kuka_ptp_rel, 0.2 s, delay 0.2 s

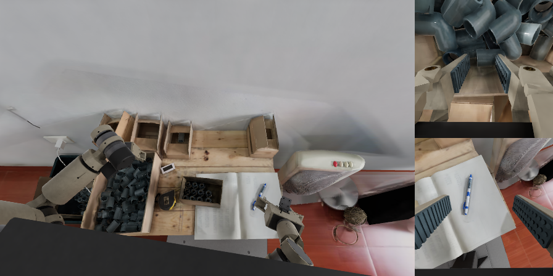R joints 98 -113 28 87 -41 -97 -109, 319 -181 137, 45 -13 -88, -28 -96 0, 76. L joints -103 -89 130 -101 7 98 132, 440 371 66, 15 9 -98, -16 98 7, 36. Base. Head 8 62. Camera 174 8 831, 47 10 -88, 14 -99 -3

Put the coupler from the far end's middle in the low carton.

L: PTP_REL {A1 -0.14, A2 -0.09, A3 0.01, A4 0.56, A5 0.01, A6 -0.43, A7 -0.03}
L: GRIP(35.9)
